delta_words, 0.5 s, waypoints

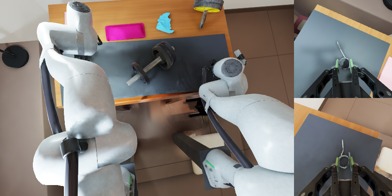R 499 700 247, 44 85 29, 55 0 -83, 38. L -339 702 262, -38 88 -28, -60 -1 80, 37. Camera 737, 7 99 8, 100 -7 0

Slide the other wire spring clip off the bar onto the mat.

R right 0 close 30 L right 1 near 1 tipaway 0 close 30
